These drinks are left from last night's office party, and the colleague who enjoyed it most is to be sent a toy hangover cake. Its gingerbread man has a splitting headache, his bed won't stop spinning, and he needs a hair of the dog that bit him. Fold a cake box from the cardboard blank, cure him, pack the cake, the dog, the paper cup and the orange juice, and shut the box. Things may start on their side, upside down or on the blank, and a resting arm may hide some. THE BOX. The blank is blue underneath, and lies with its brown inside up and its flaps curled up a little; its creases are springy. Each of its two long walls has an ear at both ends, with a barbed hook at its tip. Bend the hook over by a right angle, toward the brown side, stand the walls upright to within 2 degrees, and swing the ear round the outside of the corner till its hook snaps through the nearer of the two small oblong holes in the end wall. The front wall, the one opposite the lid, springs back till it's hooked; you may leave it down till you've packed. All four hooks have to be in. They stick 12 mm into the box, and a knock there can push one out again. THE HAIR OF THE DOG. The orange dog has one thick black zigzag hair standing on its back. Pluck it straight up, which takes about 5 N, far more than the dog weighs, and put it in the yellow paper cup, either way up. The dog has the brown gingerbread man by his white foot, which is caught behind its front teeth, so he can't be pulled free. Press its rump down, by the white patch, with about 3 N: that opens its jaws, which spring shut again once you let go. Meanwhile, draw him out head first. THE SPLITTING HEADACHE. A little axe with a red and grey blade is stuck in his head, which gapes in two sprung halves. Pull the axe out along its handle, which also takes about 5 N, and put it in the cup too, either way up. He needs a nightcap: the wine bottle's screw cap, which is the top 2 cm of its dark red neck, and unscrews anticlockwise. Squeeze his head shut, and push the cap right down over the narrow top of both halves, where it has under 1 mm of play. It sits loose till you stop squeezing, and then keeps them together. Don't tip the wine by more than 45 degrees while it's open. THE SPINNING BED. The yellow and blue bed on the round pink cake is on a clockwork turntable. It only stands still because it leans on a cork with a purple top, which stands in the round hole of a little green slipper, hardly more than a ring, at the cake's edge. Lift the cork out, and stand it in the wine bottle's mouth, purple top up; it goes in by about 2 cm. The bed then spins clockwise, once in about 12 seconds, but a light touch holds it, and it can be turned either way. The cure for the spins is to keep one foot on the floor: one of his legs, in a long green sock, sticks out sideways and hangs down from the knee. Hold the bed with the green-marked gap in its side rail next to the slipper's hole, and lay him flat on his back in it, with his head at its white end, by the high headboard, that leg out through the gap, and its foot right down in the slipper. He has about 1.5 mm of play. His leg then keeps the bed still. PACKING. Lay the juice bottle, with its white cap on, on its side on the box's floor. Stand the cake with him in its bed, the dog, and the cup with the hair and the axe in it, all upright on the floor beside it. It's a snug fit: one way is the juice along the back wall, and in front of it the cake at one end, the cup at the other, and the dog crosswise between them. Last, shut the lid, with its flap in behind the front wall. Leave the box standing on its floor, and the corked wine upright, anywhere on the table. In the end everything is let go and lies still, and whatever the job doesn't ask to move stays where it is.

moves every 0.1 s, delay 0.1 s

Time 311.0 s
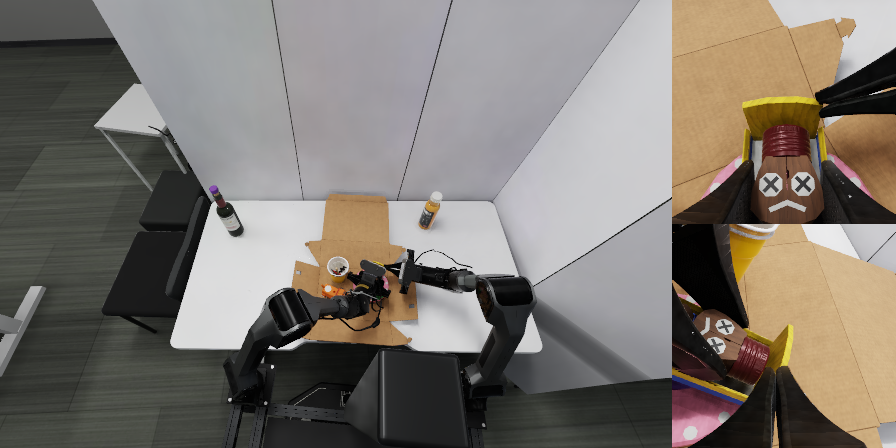C557 R534734361420545540520457588000 L526738356535564569589500454035

hold
L499502499
L499501499
L499501500
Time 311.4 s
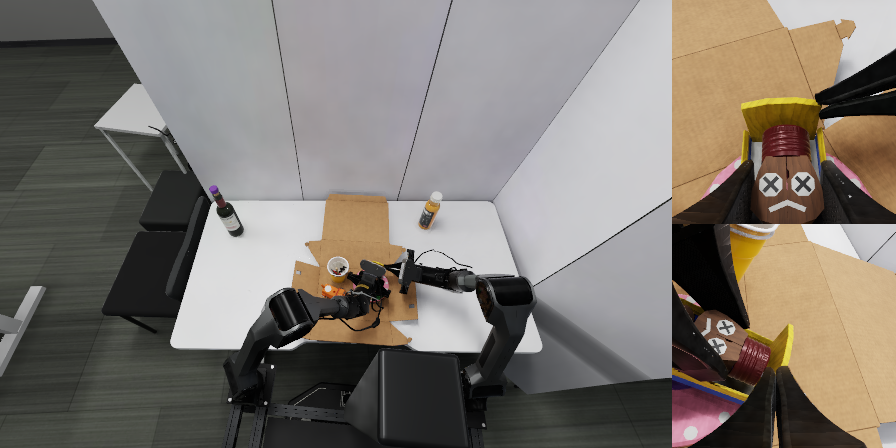C557 R534734361420545540520457588000 L526738356535563569589500454035

L499501499
L499501499
L499502499
L499501499
L499501499
hold
L499501499
L499501499
L499501499
L499501500
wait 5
L499501500500500500514
L499501500500500500510
L499492499
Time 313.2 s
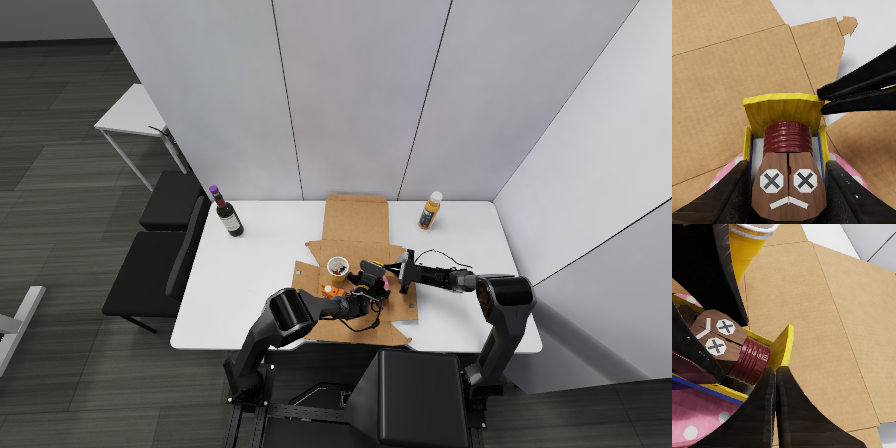C557 R534734361420545540520457588000 L525739356535563569589501455043

L502483497
L501469495503501498500
L501454493506501496500
L501452494507501495500
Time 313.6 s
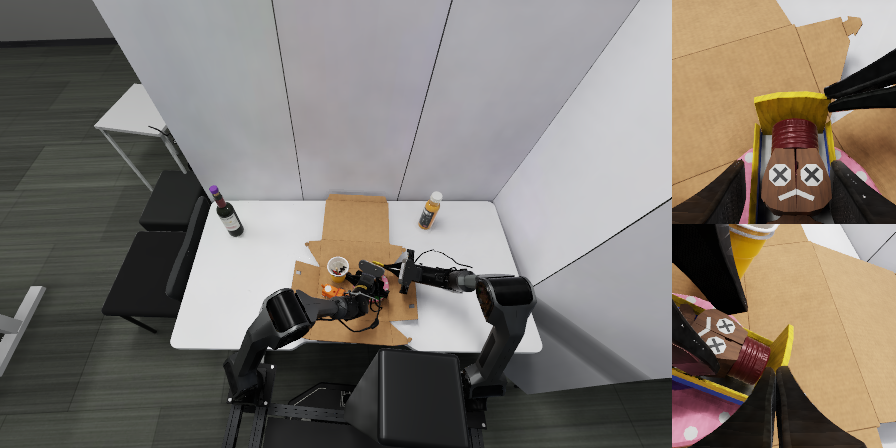C557 R534734361420545540520457588000 L524737355534564569589502455045

R515484493500501500505 L503449501507502492500
R530469487500501500505 L505447507507503489500
R533465498499507505509 L507459520500506486495
R527470511498511509509 L509474531493508484495
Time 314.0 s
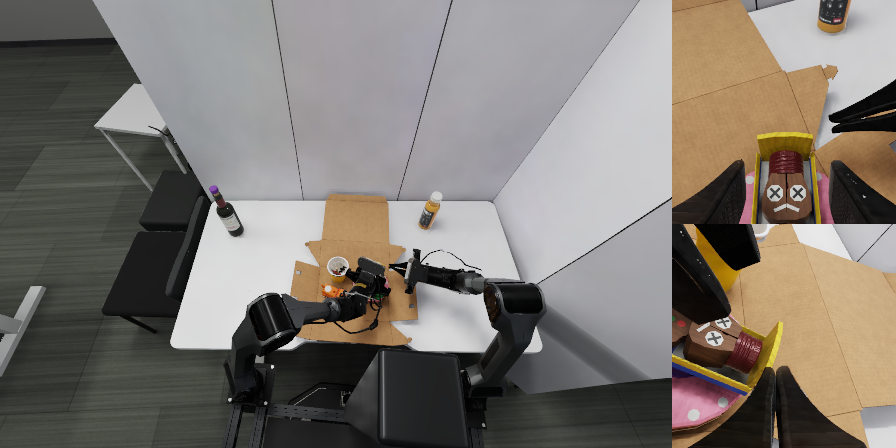C557 R540728359421544542522456587001 L525723354540557572588498452044

R517481523497515512514 L498488537487507487495
R511488530498516512511 L490494537484506491495
R507491528499514510506 L488497529487505495495
R507493528499513509510 L481501523488502499495
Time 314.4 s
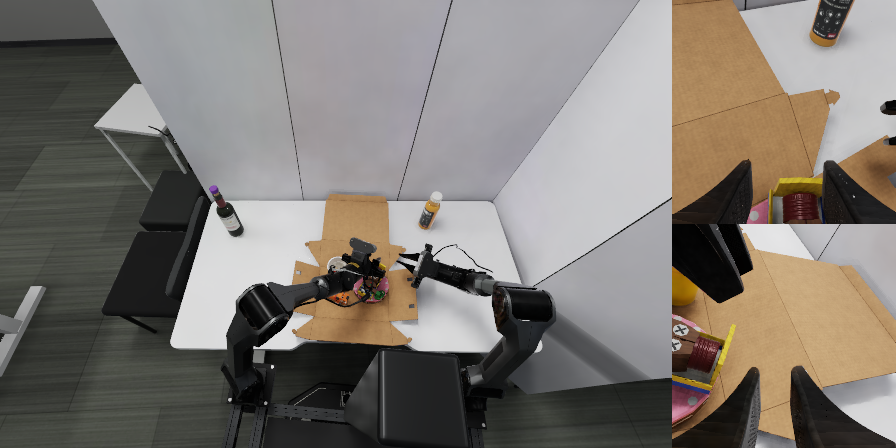C557 R545723364423537553539462584016 L523722365551562560584481449037

R507493528500512509509 L475502520489500502495
R508494529500513510505 L470503521489499504495
R509494529500513510510 L465502521489496506495
R510494529501514509509 L461502520490494507495
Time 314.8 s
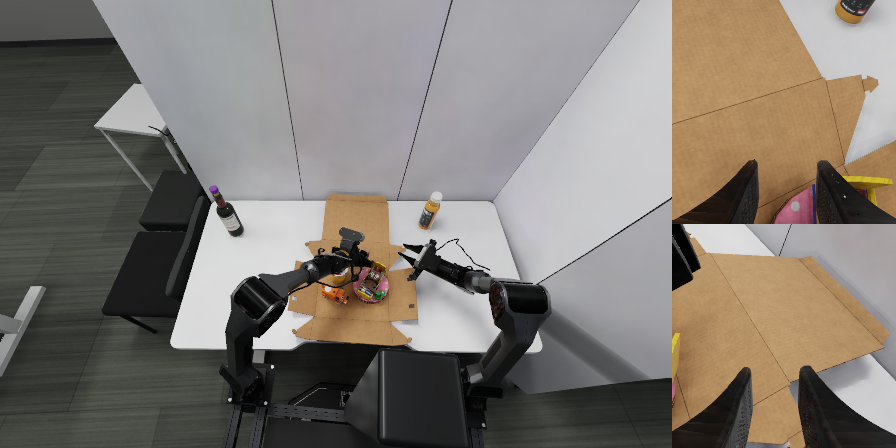C557 R548722372429531563555468577027 L514726371549571550584476452030

R510493529501513509505 L459502519491493507495
R511494528501514509510 L459500518492492507495
R512495528501514509510 L458497517493492507495
R513496527501514508505 L458496517494492508495
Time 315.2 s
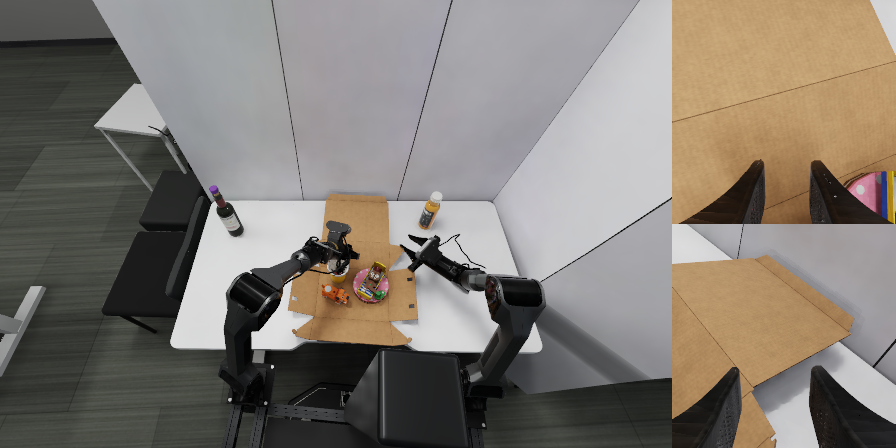C557 R552722380437525573569475568039 L501730376538581544590479461023

R515497527502514508509 L456495516495491508495
R516497526502514508509 L456495514495490508495
R516497525502514507506 L455496513495490508495
R517498524502514507510 L455495512496490508495
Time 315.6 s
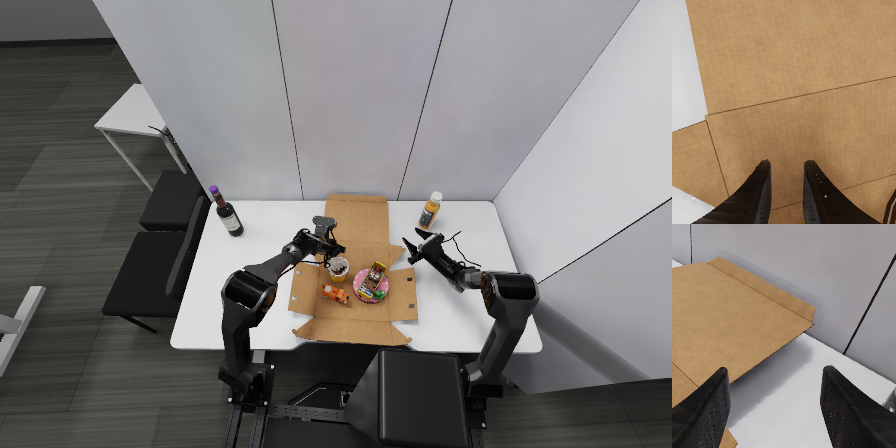C557 R557723387448520583581481556050 L486731380525588540595486472016

R518499523502514507509 L454495512496489509495
R519500522502514507505 L454495511496489509495
R520500521502514507510 L454495510496489509495
R521501520502514506510 L453495509496488509495
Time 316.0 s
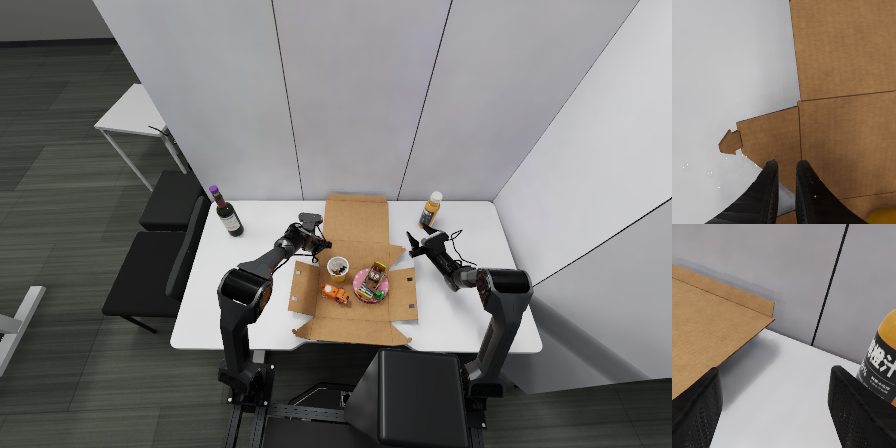C557 R564725393460517590590488542061 L472733383511592536598495483008

R521501519502514506505 L454495508497488509495
R514499513502510504500 L469493507499492506500
R516501513502511504509 L483492506500496503500
R518502513501512504509 L494491506
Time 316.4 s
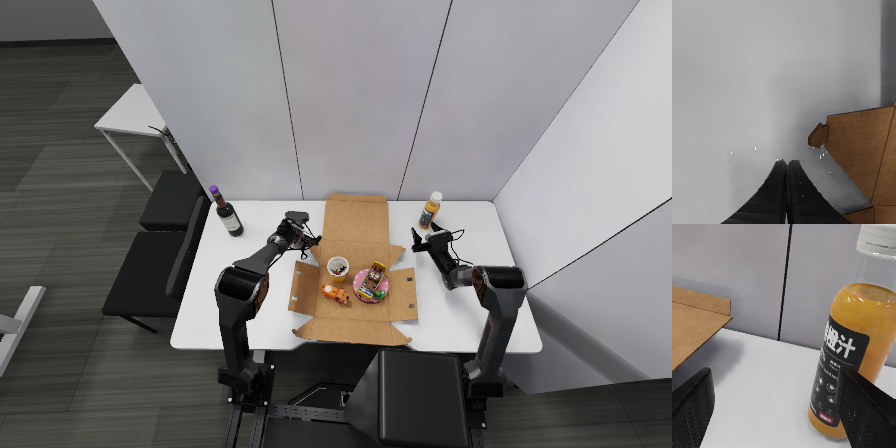C557 R570727397473515595596493528069 L459734384499595532600504494000

R520503514501513504506 L498490506
R514500511502509503500 L499490506
R511499509502507502509 L500490505
R509499508502506502509 L500490505
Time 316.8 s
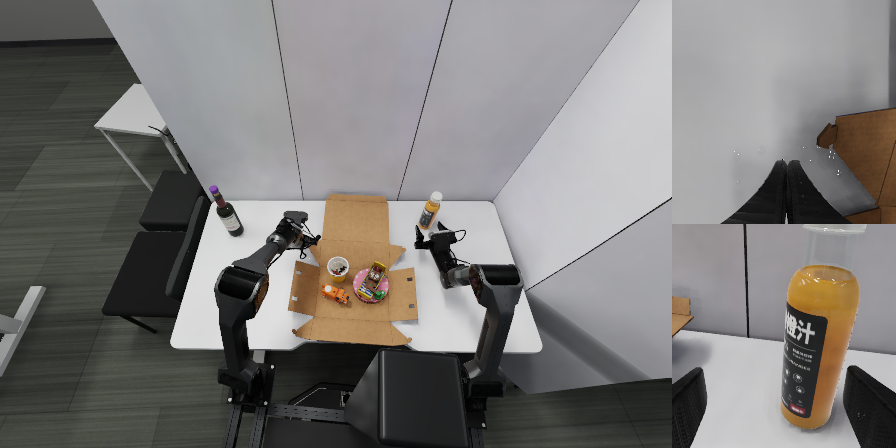C557 R576729400485515598599497516078 L458734384498595532600504494000

R509499508502506502505 L500491505
R508499508502506502500 L500491505
R507498507502506502500 L500490506
R507498507502505502500 L499490506
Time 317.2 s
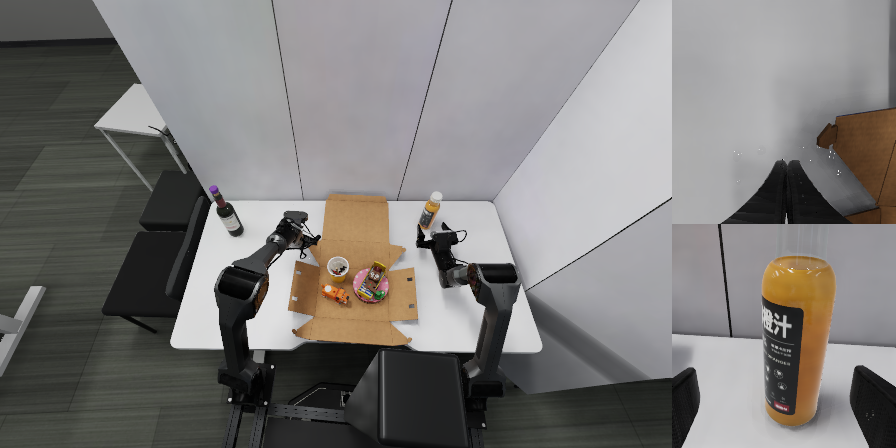C557 R579731401492515599600500509084 L458734384498595532600504494000

R507498507502505501500 L499491506
R506497507502504501500 L500491505
R503496505502502501500 L500491505
R500495504 L500491505
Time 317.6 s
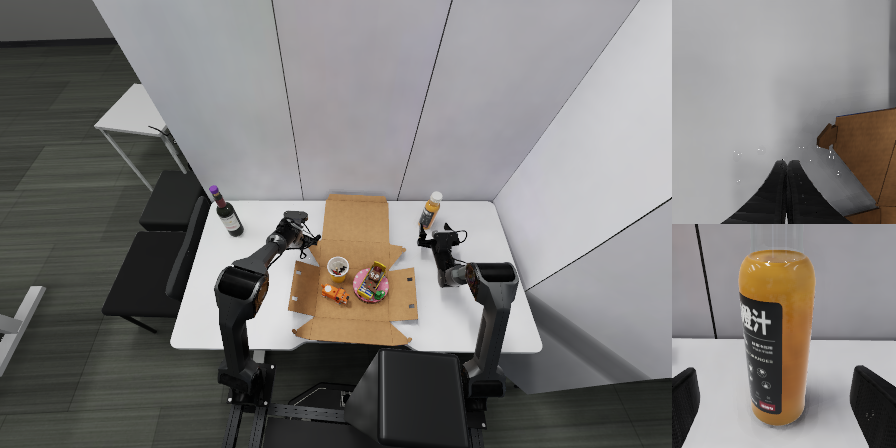C557 R582732401497515599600501503084 L458734384498595532600504494000

R499495504 L499491505
R499495504 L499490505
R499495504 L500491505
R499495504 L500491504
R499495504 L500492504
R499496503 L500492504
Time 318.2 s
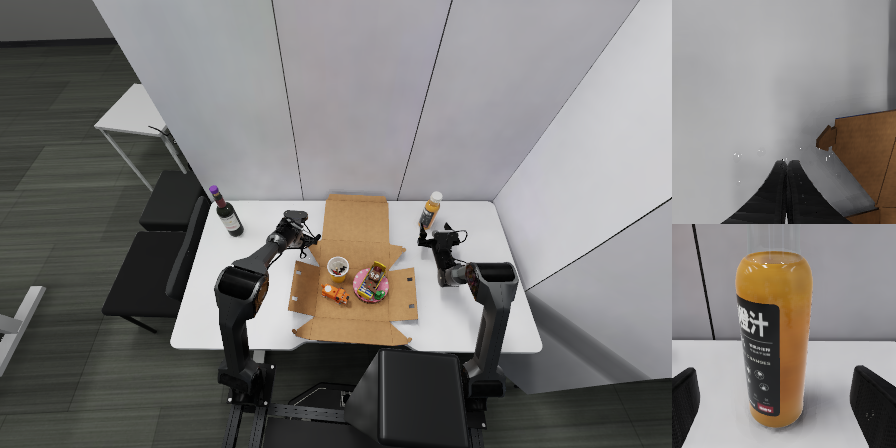C557 R582732402497515599600501503084 L458734384498595532600504494000

R499497502 L500492504
L500492504
L500492504
L500492504
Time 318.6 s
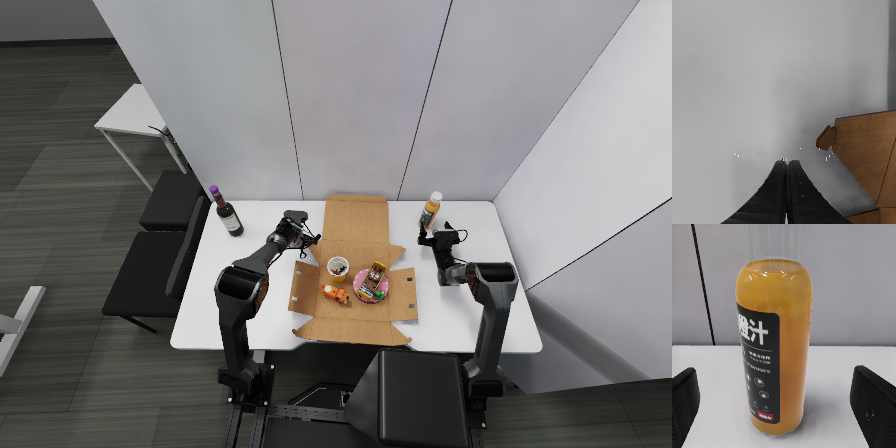C557 R582731403497513599600501503084 L458734384498595532600504494000

L500493503
L499495502
L499496501
L500496501
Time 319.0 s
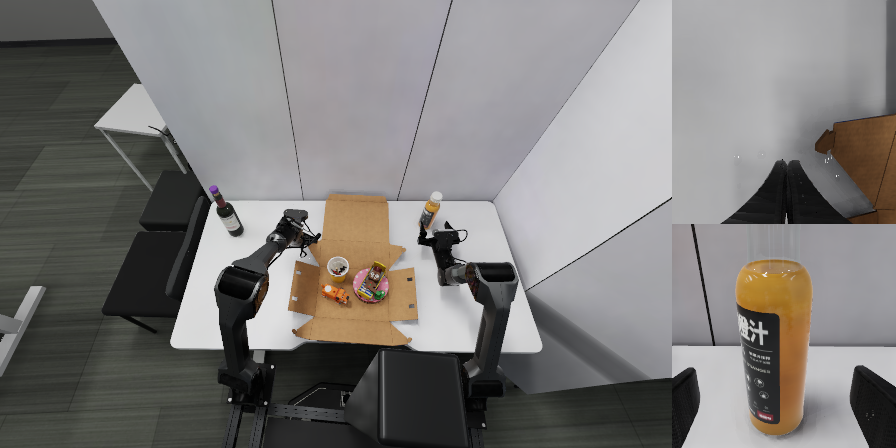C557 R582731403497513599600501503084 L458733385498594533600504495000

L500496501
L500496501
L500496501
L500497501
L500497501
L500498501
L500498501
L500498501
hold
R500501511
R499502521
R499503518
R500505517
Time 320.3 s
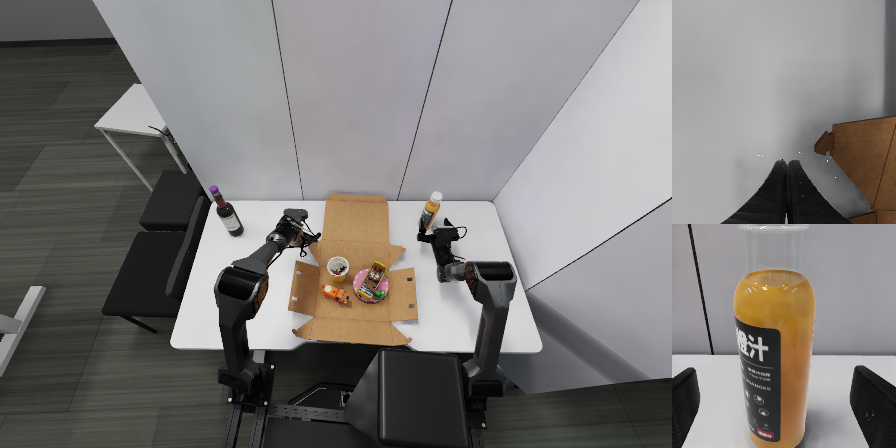C557 R582730407497511599600501503084 L459732385498594533600504495000

R500506516
R500505517
R500505511
R500505509
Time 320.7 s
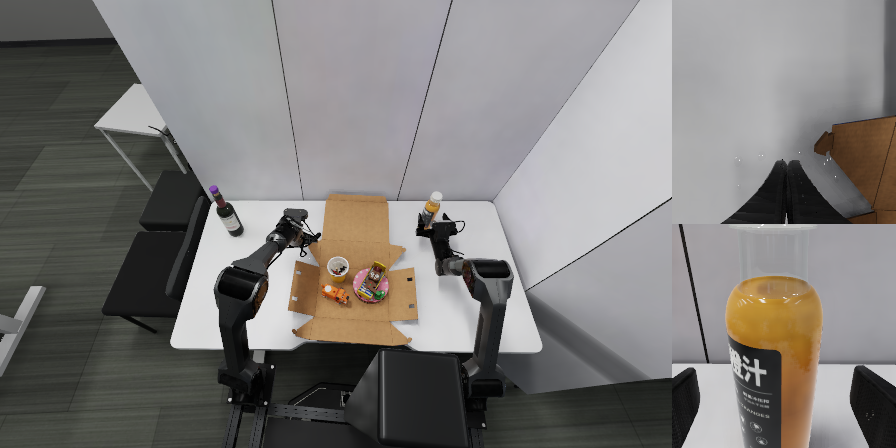C557 R582731412497512599600501503084 L459732385498594533600504495000

R500505509
R500504509
R500504509
R500504509
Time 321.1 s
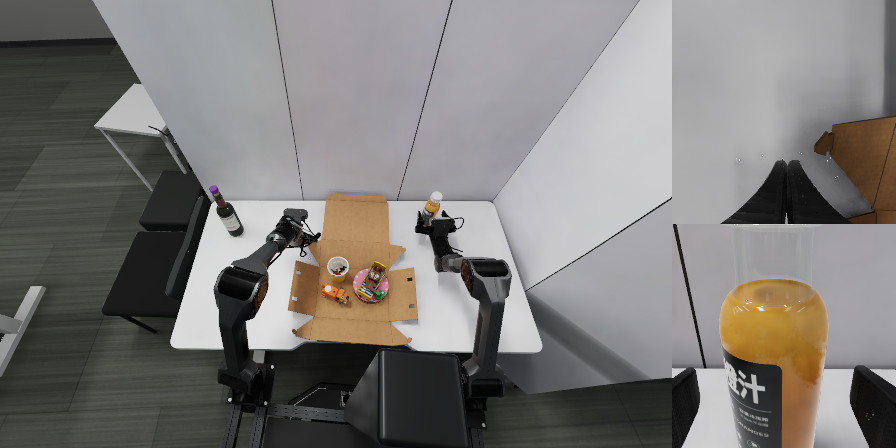C557 R582731415497512599600501503084 L459732385498594533600504495000

R500504509
R500504507
R500504503
R500504501
